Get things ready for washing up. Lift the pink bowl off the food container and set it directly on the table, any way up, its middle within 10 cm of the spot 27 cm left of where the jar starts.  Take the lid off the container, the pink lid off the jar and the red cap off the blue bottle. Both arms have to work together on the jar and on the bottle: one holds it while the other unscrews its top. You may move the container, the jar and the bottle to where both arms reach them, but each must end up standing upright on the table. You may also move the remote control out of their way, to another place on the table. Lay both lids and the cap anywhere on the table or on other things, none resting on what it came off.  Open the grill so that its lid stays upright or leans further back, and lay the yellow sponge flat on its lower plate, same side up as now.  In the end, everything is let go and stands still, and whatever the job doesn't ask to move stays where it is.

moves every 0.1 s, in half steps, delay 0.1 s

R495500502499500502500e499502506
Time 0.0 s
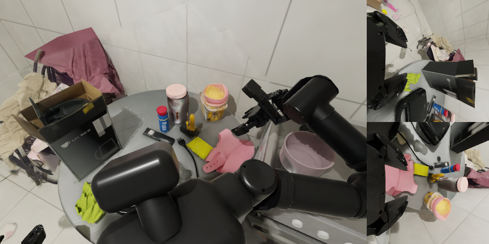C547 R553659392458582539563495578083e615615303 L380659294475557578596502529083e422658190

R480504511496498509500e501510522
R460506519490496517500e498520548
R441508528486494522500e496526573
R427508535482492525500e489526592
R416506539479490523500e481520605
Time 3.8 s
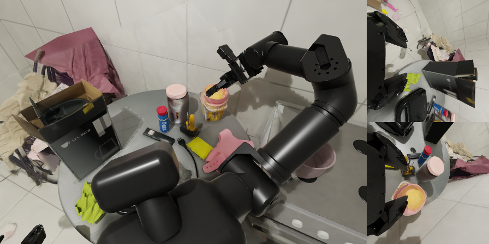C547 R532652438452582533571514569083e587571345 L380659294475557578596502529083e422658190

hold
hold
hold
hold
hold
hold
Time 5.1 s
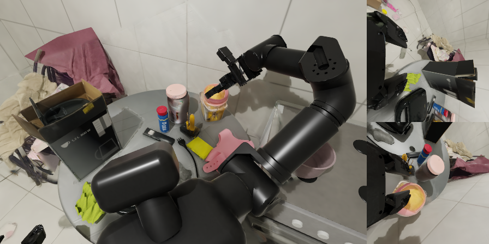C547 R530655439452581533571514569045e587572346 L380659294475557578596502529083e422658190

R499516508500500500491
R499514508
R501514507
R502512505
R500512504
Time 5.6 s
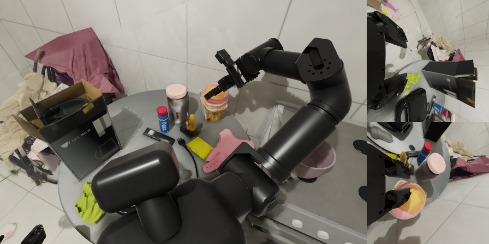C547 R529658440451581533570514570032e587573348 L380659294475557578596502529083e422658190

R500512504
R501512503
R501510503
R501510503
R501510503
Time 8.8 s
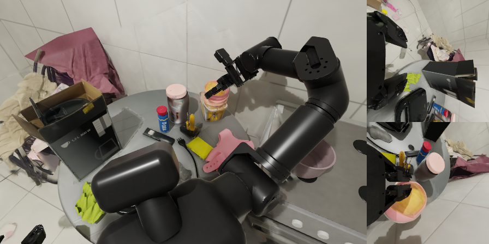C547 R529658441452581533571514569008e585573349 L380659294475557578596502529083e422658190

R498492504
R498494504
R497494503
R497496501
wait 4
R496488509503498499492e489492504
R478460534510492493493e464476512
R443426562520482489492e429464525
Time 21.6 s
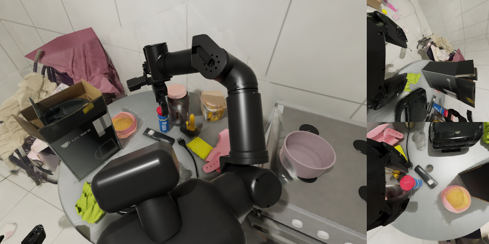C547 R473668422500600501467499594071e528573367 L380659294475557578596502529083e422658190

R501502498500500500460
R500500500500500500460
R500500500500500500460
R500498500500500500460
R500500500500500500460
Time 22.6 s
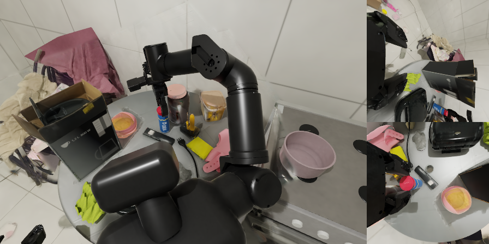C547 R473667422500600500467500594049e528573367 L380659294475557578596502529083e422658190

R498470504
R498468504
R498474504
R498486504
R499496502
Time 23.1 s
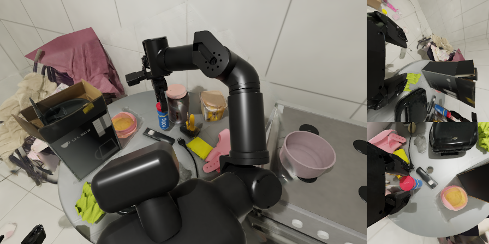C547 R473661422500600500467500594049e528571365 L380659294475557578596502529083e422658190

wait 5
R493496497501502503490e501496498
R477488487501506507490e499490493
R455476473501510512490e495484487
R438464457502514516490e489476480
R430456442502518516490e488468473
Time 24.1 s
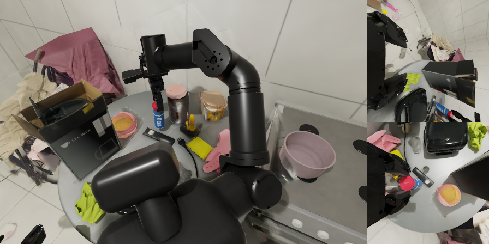C547 R467658419494600501473497596049e527568363 L380659294475557578596502529083e422658190

R432450427502520514490e487464466
R437452410501520512490e489462462
R455454396499518506490e489460457
R471460384496516500490e489462456
R489464379496514494490e489464456
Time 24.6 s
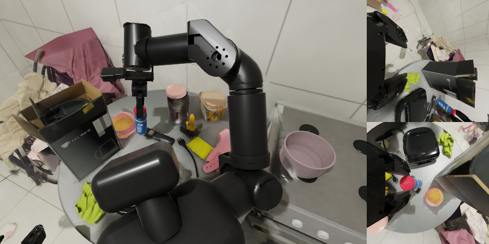C547 R452646397484599503492496600049e524560354 L380659294475557578596502529083e422658190

R505470377496512489490e490466454
R520476379498508486490e493470457
R531480393498504484490e496474461
R532484409498500484490e495480467
R528490434499500487490e496486474
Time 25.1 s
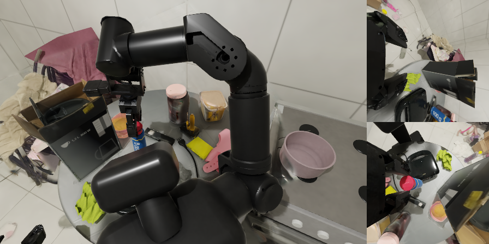C547 R456640368495600501501499600049e522552344 L380659294475557578596502529083e422658190

R518494460499500493490e498492486
R509498484e501496494
R504500495
R503502497
R503502497
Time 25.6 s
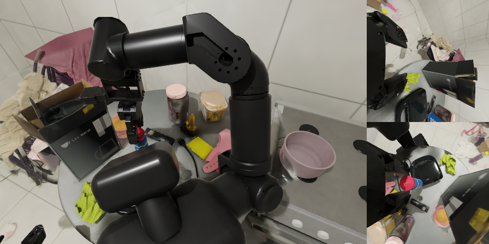C547 R458639361499600501501499600049e522550341 L380659294475557578596502529083e422658190

R503502497
hold
hold
L498496504e496496498
L497488516502504505500e484488497
L497478536503510508500e469478495
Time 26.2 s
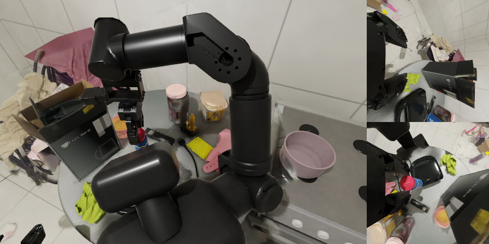C547 R459639361499600500501500600049e522550341 L380658295475557579596503529083e420657190

L500468553503514512500e450462495
L508462570505520513500e435450497
L517460584507524514500e427440502
L531462597507526514500e416430510
L549468606508528512500e409422522
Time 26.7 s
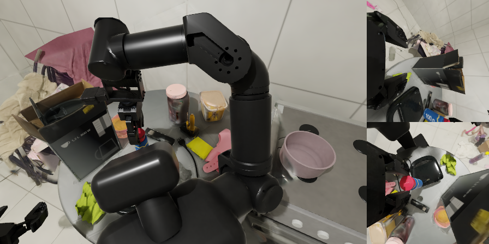C547 R459639361499600500501500600049e522550341 L381648312481549585598513514083e406646191

L569474610507532510500e407418535
L587484609506534505500e407416550
L603496606506536501500e412418563
L619510596506536496500e419424577
L629520583505536494500e427432588
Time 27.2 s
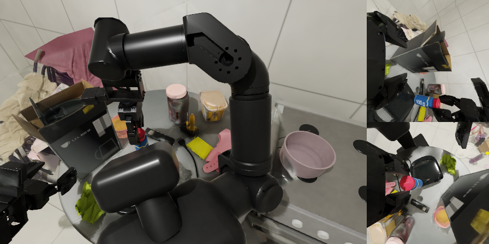C547 R459639361499600500501500600049e522550341 L402640340504540592597520487083e383626203

L636528568503534488500e436440598
L636532553499530487500e446448605
L635538537498528484500e457460606
L625534524498526484500e468468600
L609538512498522486500e478474591
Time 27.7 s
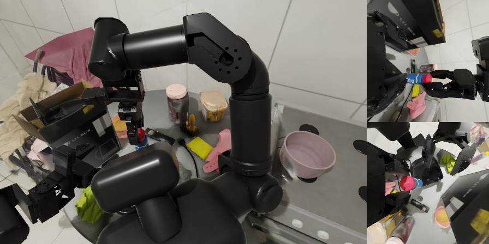C547 R459639361499600500501500600049e522550341 L436645355533534588592510461083e369612227

L594530505498518486500e485484581
L576528497495514487500e492490567
L554522496497510492500e496494549
L532514497497504497500e498498530
L512508499e499500513
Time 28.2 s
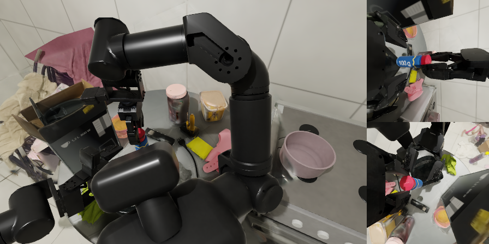C547 R459639361499600500501500600049e522550341 L455651356548531582587500450083e366608244

L504500500
hold
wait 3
L504502506
L507504510
L507506510
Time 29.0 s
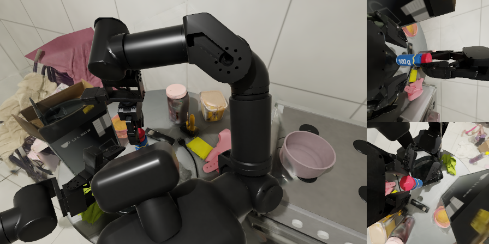C547 R459639361499600500501500600049e522550341 L457652357548531582586500450083e366608247

L504504511
L504504511
L505504509
L506504507
L502502505
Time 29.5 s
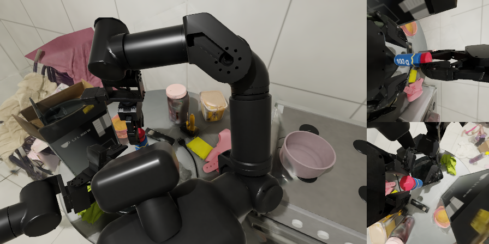C547 R459639361499600500501500600049e522550341 L458652359548531582586500450083e366608251

L502502505
L501504507
L503504508
L503504508
L505504509
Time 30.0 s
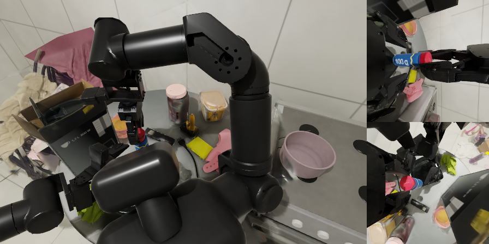C547 R459639361499600500501500600049e522550341 L459653360548531582586500450083e366608253

L503504508
L503504508
L503504508
L504502506
hold
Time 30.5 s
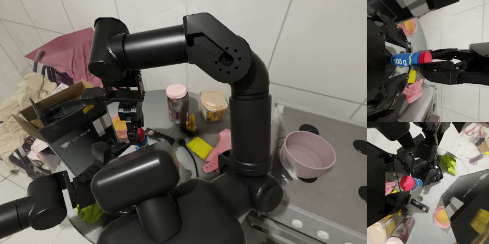C547 R459639361499600500501500600049e522550341 L460654362548531582586500450083e367608256

hold
hold
hold
L498500499500500500460
L500500500500500500460
L500500500500500500460
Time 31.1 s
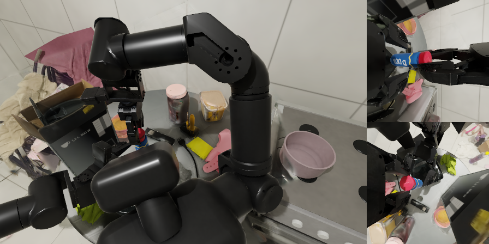C547 R459639361499600500501500600049e522550341 L460654363548531582586500450072e367607257

L500500500500502500460
L501500498500502500460
L501500498500500500460
L500500500500500500460
hold
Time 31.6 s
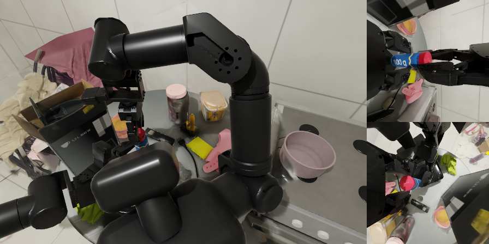C547 R459639361500600500501500600049e523551342 L460654363548531582586500450052e367608257

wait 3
R500498500500454500490
R500498500500408500490
R500502496500382500490 L502504496
R501502494501366498490e581522543 L502504496
R504502491503356497490e584524538 L506502496
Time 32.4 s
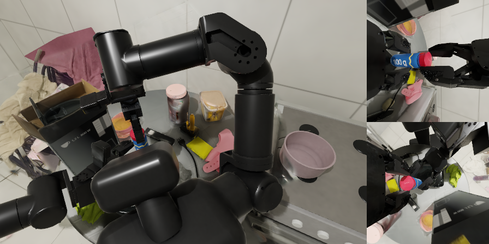C547 R458638362498600499455500589049e530555350 L459653363547531583587500450052e367608257

R511504490503356497490e578534542 L510504493
R512504492502398496490e551532534 L510504493
R509504495499436497490 L506506496
R503504497498458499490
R501502498498462499490
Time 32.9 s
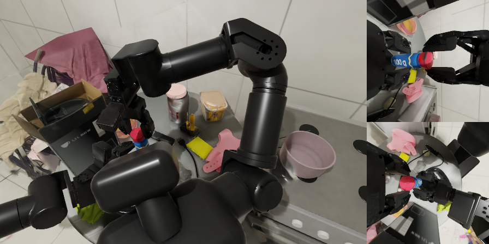C547 R459638361499600501402499522049e543561358 L460654362548531582586500449052e367608257

R500502500498460499490 L497496501
R500502500498460499490 L497496501
R500502500498462499490
R500502500500462500490
R502502501500462500490
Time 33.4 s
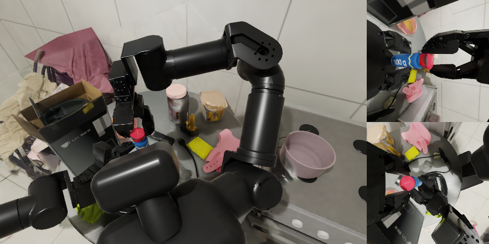C547 R459637361499600500401499485049e544566362 L461654362549531582586499449052e367608257

R502500501498462499490
R502490501498478499490
R502482501
R503480499e497484488
R502478501e496480485 L497504501
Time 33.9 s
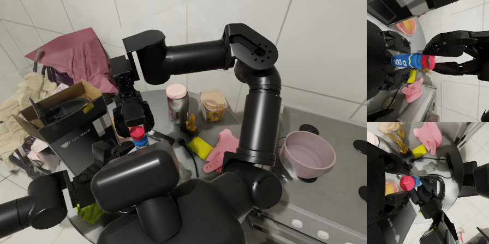C547 R458634361499600500406499465049e544568364 L461653362549531582586499449052e367608257

R502476501
R499474502
R499478502 L503502497
R498488499 L503502497
L503502497
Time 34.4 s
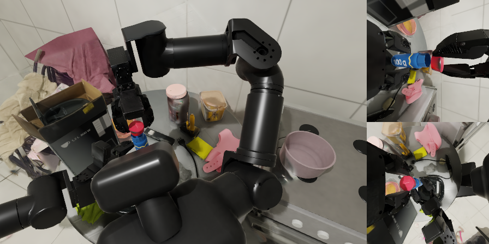C547 R459629361499600500406499465049e544565362 L460654363548531582586500450052e367608257

L503502497
hold
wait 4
L500498500501500498490e500504496
L496496494502502495490e497512481
L489492486503504488490e495522458
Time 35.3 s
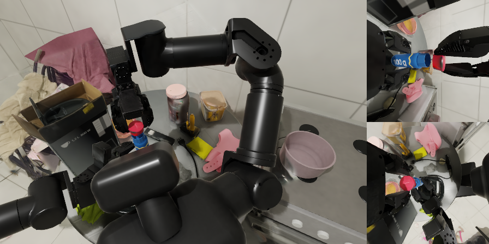C547 R459628361499600500406499465049e544565362 L460654362549531582586499449052e367609255

L480492476503504484490e496530437
L471492467506504483490e500536419
L467492457506506481490e506538404
L461498445506506481490e516536391
L460500434507506484490e527532383
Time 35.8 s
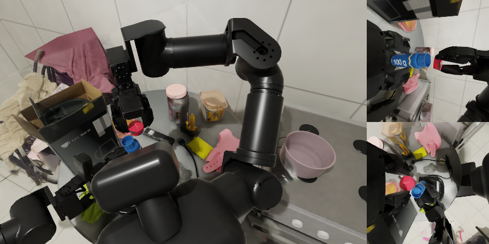C547 R459628361499600500406499465049e544565362 L455651353558519579581490443052e367616237

L460508423506508487490e538524377
L463512413504508491490e552512376
L464518405504508495490e562500379
L474522398503508499490e572492385
L482526395497508501490e577480397
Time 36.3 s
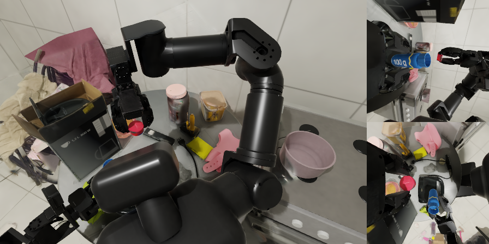C547 R459628361499600500406499465049e544565362 L447654331567509573574487434052e379620207

L492526397497508503490e577472412
L495526405496508505490e574468428
L500524412494508504490e568466443
L503520427494508504490e557468458
L504516447494506504490e542476471
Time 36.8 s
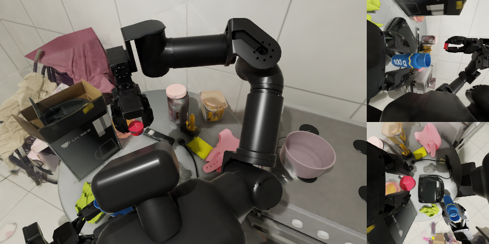C547 R459628361499600500406499465049e544565362 L447660306574514566568487427052e396613188

L501510470e527484484
L499502487e512492492
hold
hold
hold
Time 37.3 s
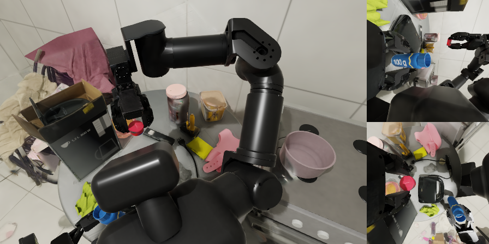C547 R459628361499600500406499465049e544565362 L447662300575516564566487426052e401610184

hold
L471534502500498511490e490504507
L415596503499494532490e473512516
L400610503498492539490e471514520
L445558501497496521490e484508510
L488512501
hold
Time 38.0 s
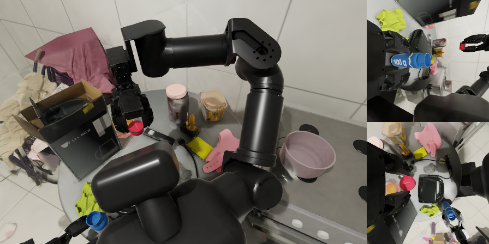C547 R459628361499600500406499465049e544565362 L433678300568531567570499429052e398612187

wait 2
R501512503498506499490e502500501
R503544508489522500490e508502501
R508584517481542503490e521506503
R522616534480560504490e531510505
R539632550483570503490e538512504
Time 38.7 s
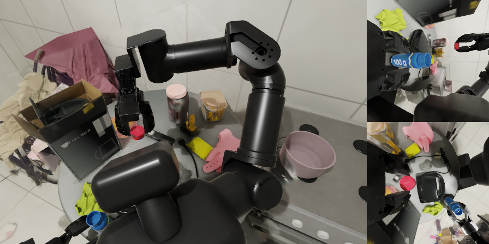C547 R458640363495600491401494487049e546566362 L433678300568531566570499429052e398612187

R559638559489570500490e536512503
R571628561495564498490e534512502
R572604550500552496490e528510502
R554566531500532496490e520506500
R525526507499510497490e509502500
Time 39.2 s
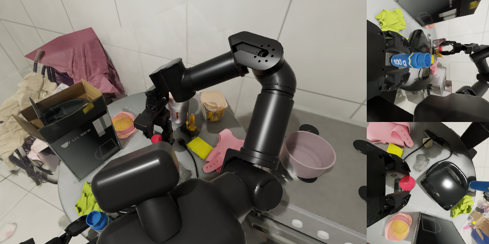C547 R472669378489599490409494541049e553568363 L433678300568531567570499429052e398612187

R504504500
hold
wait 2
R503516499502502501490e493500501
R510554502504506495490e470496504
R528596506506510487490e440494506
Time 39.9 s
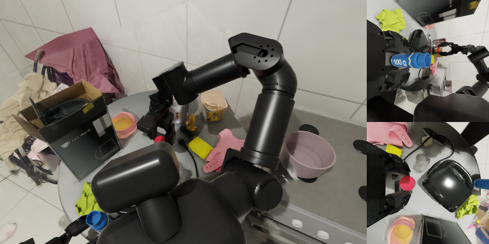C547 R473674379489599492411494544049e552568363 L433677300568531567570499429052e398612187

R546616510510512483490e424498507
R558606513510510483490e432500504
R547570508508506488490e453502503
R525530503503504493490e479502502
R508508497
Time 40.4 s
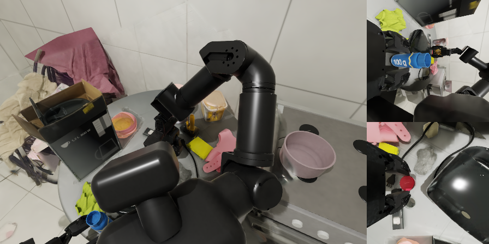C547 R482695382499600500414499551049e539567364 L433677300568531567570499429052e398612187

R501502498
R499502497
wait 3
R500504500 L500504500
R500508500 L500508500
R499510502 L498510499
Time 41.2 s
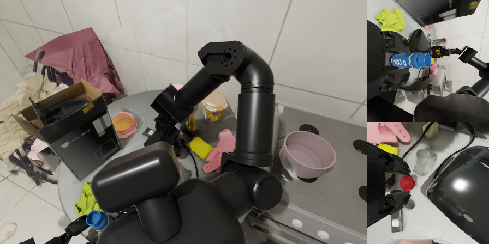C547 R483696381500600500414500551049e538568364 L433678300568531567570499429052e397612187

R501510503 L499510497
R501510503 L501510498
R501510503 L501512498
R501506503 L501508498
R501506503 L501508498
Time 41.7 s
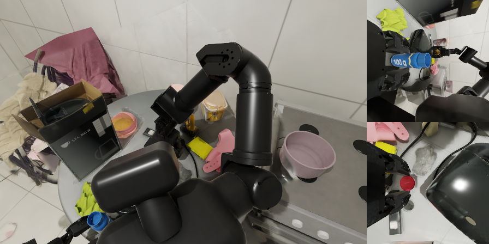C547 R483698381500600500414500551049e537569365 L433680300568531567570499429052e396613188

R501508503 L500508500
R501510503 L499510497
R501508503 L499510497
R501508503 L501512498
R501510503 L501512498
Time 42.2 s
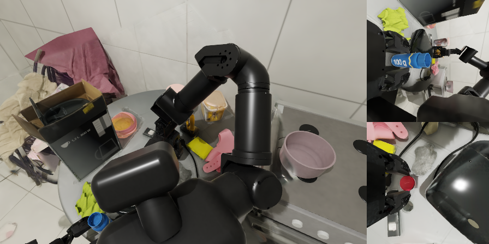C547 R483700381500600500414500551049e536570366 L433682300568531567570499429052e395614189

R501508503 L501508498
R501502503 L501504498
R501500503
hold
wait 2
R501500503500498500534 L498502499500500500532
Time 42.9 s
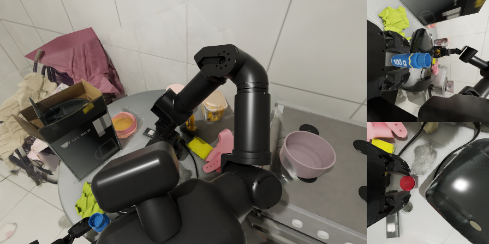C547 R483701381500600500414500551049e536571366 L433683300568531567570499429052e394614189

R502500501500498500534 L498500499500500500532
R501500498500500500531 L500500500500500500529
R500500500500500500517 L500500500500500500515
R500500500500500500506 L500500500500500500505
hold
